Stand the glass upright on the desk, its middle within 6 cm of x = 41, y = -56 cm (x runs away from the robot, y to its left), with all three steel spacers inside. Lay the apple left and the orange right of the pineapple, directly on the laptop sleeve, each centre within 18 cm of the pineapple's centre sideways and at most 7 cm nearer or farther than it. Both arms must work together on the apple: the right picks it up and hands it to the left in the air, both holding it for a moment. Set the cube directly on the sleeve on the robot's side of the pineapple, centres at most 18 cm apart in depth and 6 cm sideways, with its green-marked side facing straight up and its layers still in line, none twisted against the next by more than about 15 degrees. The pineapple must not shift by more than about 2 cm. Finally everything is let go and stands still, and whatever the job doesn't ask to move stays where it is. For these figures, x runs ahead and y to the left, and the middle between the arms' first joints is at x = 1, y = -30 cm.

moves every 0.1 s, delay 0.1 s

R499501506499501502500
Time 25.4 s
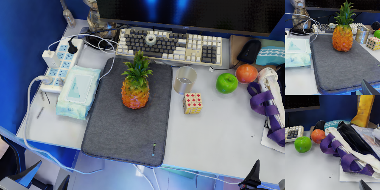C562 R584652279529513595595508470088 L444652278541510591591491460088

R499503511497502504500
R499501523496506509500
R499498533496508512500
R500494525500507509500
R500494525501507510500
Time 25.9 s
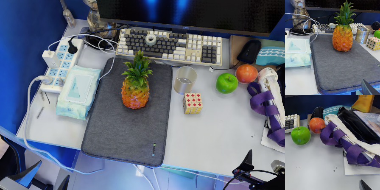C562 R582656288532527591593512464088 L444652278541510591591491460088

R499499530497508512500
R499500527497507511500
R499501527497508511500
R499503532495509513500
R498504526495507510500
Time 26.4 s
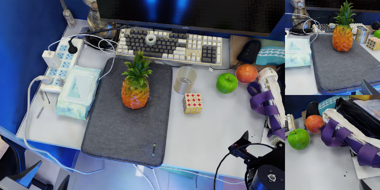C562 R582657301535538585585524454088 L444652278541510591591491460088

R498505525495507511500
R498508529493508512500
R499505524494507510500
R498507524493507511500
R497508530492508513500
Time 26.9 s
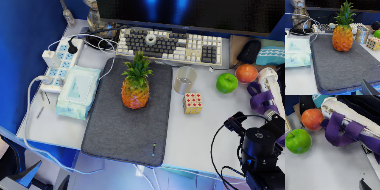C562 R581659315536552577576532443088 L444652278541510591591491460088

R497507524494506511500
R498508523493507511500
R498509529492508513500
R497507524493506511500
R497509522493506511500
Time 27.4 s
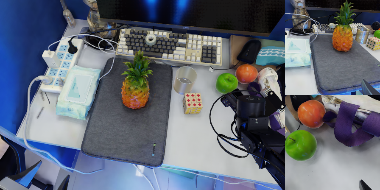C562 R580662330532566568563538432088 L444652278541510591591491460088

R497509528492507512500
R497507523493506510500
R497507522492507511500
R497507525492508511500
R497507522493506510500
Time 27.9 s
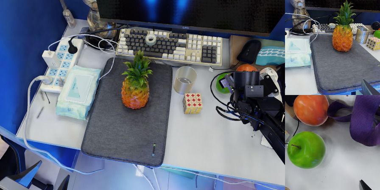C562 R579666343526577558550541423088 L444652278541510591591491460088

R498508515493505509500
R499505514494505508500
R499504513495505507500
R499504509495504505500
R499503507496503504500
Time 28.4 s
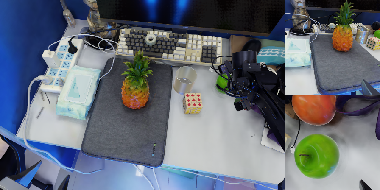C562 R578669353519585550538540417088 L444652278541510591591491460088

R500502504497502503500
R500502504497502503500
R500502504497502503500
R500502504497503503500
R500502504497502503500
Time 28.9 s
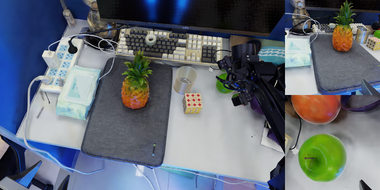C562 R577670356516587546535539415088 L444652278541510591591491460088

R500501502498502502500
hold
R502499498
R502499498
R501499498
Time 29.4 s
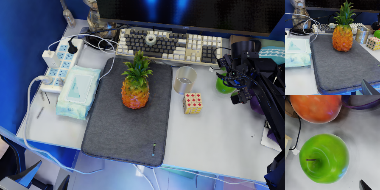C562 R577670358515588544532538413088 L444652278541510591591491460088

hold
hold
hold
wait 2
R501503503
R500508505
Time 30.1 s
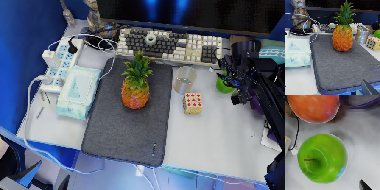C562 R577670357515589544531538413088 L444652278541510591591491460088

R501518510
R503526513
R504528515
R505526515
R504518513
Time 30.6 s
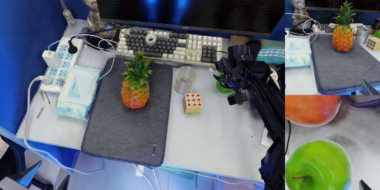C562 R578680361515589543531537412088 L444652278541510591591491460088

R503513509
R501506506
R500502504
R499501502500499499460
R499501502500499499460
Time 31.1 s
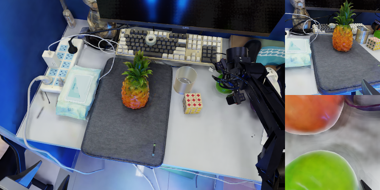C562 R580684364516589543530537412084 L444652278541510591591491460088

R500502501500499499460
R501502500500499499460
R501502500500499500460
R500501500500500500460
R498494499
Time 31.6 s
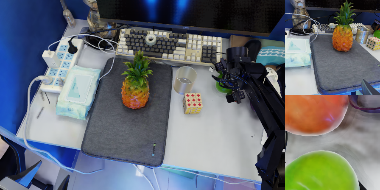C562 R580684365516588544531538413078 L444652278541510591591491460088

R498488498500499500490
R492477493500494501490
R485467490501489501490
R476464485503484503490
R470470482503480503490
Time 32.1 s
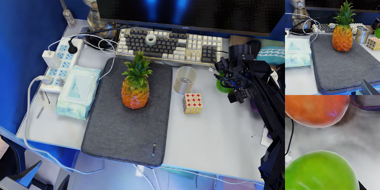C562 R578680362513589543536537414078 L444652278541510591591491460088

R477482488502485502490
R478481490502485502490
R475479486502482503490
R479481488502486503490
R476481487503485503490
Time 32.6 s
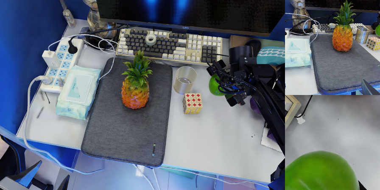C562 R565670354497589546556540427078 L444652278541510591591491460088

R473482483502482503490
R478484487503485502490
R475485486503484503490 L503500501500502500500
R472489482502482503490 L506500503501503501500
R476490486502485503490 L507498502501503501500
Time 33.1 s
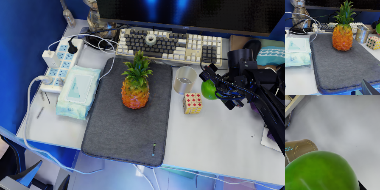C562 R555665346484588545570542442078 L444653279541511590591491460088

R474490485503485503490 L512496504503506502500
R471491481503483503490 L517496507503509502500
R475491485503485503490 L515494506504508502500
R472489485503484504490 L517492506505510502500
R471491482503482503490 L521493508505512502500
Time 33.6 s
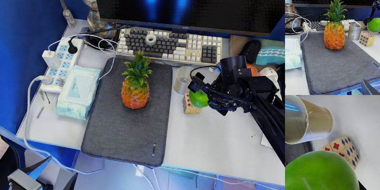C562 R543663338471587541580545460078 L450654281549512586587493451088

R476492485502485503490 L518492506505510502500
R473491483502484504490 L518487506507510501500
R471492479502482504490 L521490508506511502500
R476492482502485503490 L517492506505510502500
R473491482502484504490 L518490506506510502500
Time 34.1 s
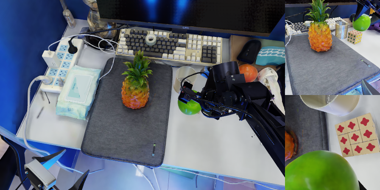C562 R532661329460585534585549481078 L459654284562513578579497438088

R471491479502482504490 L521492508506512502500
R475492482501485503490 L517493506505509502500
R473492480501484504490 L518491505505510502500
R471492478501482504490 L521494507505512502500
R475491481501485504490 L517496505504510502500
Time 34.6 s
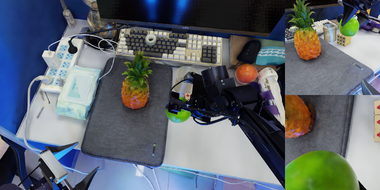C562 R521660321451583525586551501078 L467653287572512569569502428088

R473491480501484504490 L518494505505510502500
R471490478502482504490 L521494507504512502500
R475491482501485504490 L517496505503510502500
R474490480501484505490 L517496504504510502500
R474490480501484505490 L519497505504511502500
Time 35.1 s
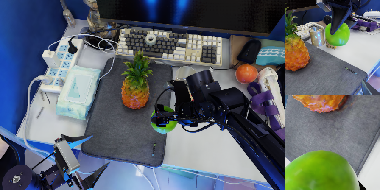C562 R509658311444581513582553521078 L475652290581513558558506419088

R475492481501485504490 L517497505503510502500
R477493483500487504490 L514497503503508502500
R482495486500489503490 L512498503502507502500
R483495487500490504490 L511500502501507502500
R485494488500491504490 L510499501501506501500
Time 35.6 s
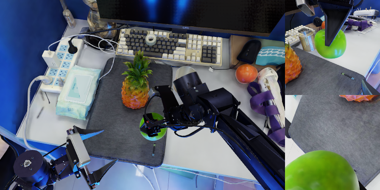C562 R502656305440580504576554536078 L481652292586513549548510413088

R487495490499492504490 L508499500501506501500
R489495492499494503490 L506499500501504500500
R490495492499495503490 L505499499501504500500
R490495492499495503490 L505499500501504501500
R490495492499494503490 L506498500502504501500
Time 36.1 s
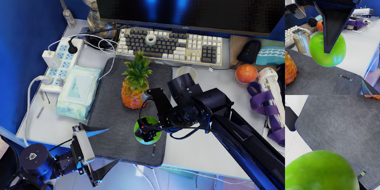C562 R498656301439579499571555543078 L484652293588514545543511411088

R490495492499494503490 L506499500501504501500
R492495494499496503490 L504500499501503500500
R494495495499497503490 L502499499
R495496497499498503490 L502499498
R495496497499498503490 L502498498
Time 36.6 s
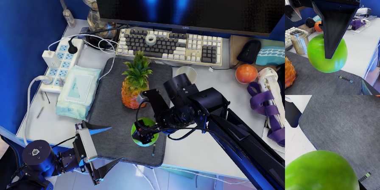C562 R496655299439579496569555547078 L485652294589515542541512409088

R496496497499499503490 L501498498
R496495497499499503490 L501498498
R497496498 L501498498
R498497498
R499498499
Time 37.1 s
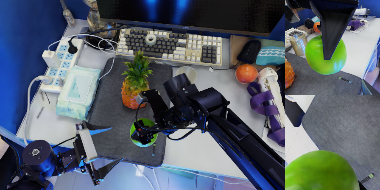C562 R495655299437578495567557547078 L486652293590514541540513409088

hold
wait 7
L506502504
L513504507
L523506514
L529507519
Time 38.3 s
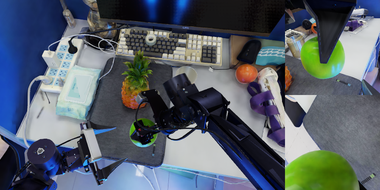C562 R495654298437577495567558547078 L490653294591514539538513408088

L522505516
L521504515
L525504516
L523504514
L515503510
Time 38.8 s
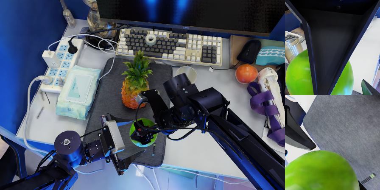C562 R495654298437577495567558547078 L502655300591514539537514408088

L506501507
L502501505
L500500504499498500460
L500500504499499500460
L500501502499499500460
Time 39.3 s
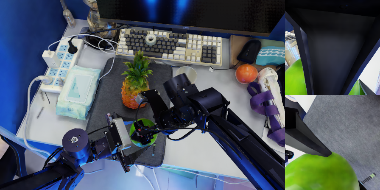C562 R495654298437577495567558547078 L505656302590514540538514409079

L500501502499499500460
L500501502499499500460
L500501502
hold
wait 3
R499500500500500500514
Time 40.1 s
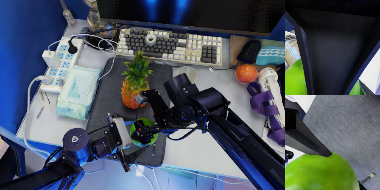C562 R495654299437578495567558546078 L505656302591514540538513409077

R500500500500500500511
R504494500500499500509
R511488500
R520479500500500500500
R526473501500501499500
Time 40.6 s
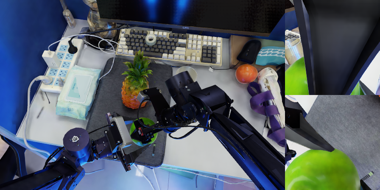C562 R496651299437577495567558547087 L505656302590515541540512409077

R522479500
R521490503501503497500 L496501501501498500490
R522498506502505495500 L493502504500495500490
R525506513505508493500 L485505511500488501490
R525513515506509491500 L478505517500482501490
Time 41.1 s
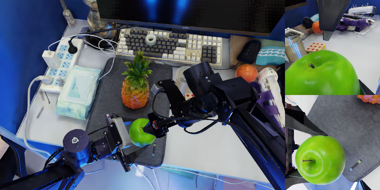C562 R504644300438578499569556546087 L504657302589516543541512410077

R524517518506511490500 L474506521499478501490
R523516519507511491500 L473504522499477500490
R523515519507511491500 L472505522499477500490
R523515519507511491500 L472505521499477500490
R523515519507512491500 L472505523500477500490
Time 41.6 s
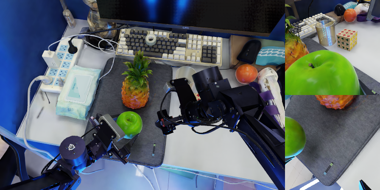C562 R514651308450585516582541540087 L492663312569520570569512428077

R524515520507512491500 L474506524499477500490
R524515520508512491500 L476507525499477501490
R525515520508512491500 L477506527499477501490
R525514520508512491500 L479506527498478501490
R525513520508512491500 L478507527498478500490
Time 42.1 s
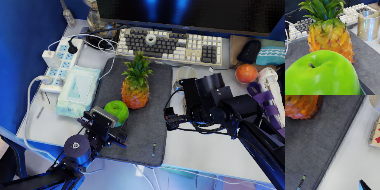C562 R523659316464588532592526530087 L480666325540523589589513456077

R524513519507512491500 L478508527498477501490
R525513519507512491500 L478509526498477501490
R525514519507512491500 L479509524498478501490
R523515517506511492500 L481508520498481501490
R519512514505509494500 L486506514499486500490
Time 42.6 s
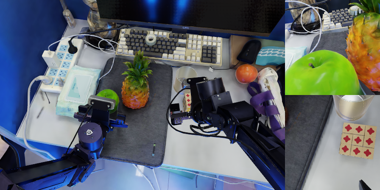C562 R532665324480587545597513518087 L470671338508527596598515487077

R516509512504508494500 L491508509499490500490
R515508511504507494500 L493511506499493500490
R515509509503506495500 L495511505500495500490
R513508507502506496500 L496508504500496500490
R512506506502505496500 L496503504501496499490
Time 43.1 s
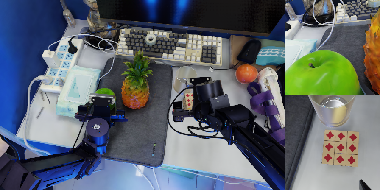C562 R536669328489585552599506511087 L467676341497529596599516499077

R511506506502505496500 L496502503502497499490
R511506505501504496500 L497504501
R511506505501505496500 L498505500
R511505504501504497500 L498504500
R509504503501504497500 L498502500
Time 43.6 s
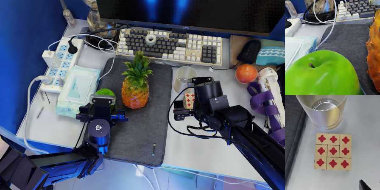C562 R539670330493584554600503508087 L467679342495528596599516501077

R507503502500503498500 L497501500
R507503502500503498500 L497501500
R506503502500502498500 L498501500
R506503502500502498500
R505502501 L498501499
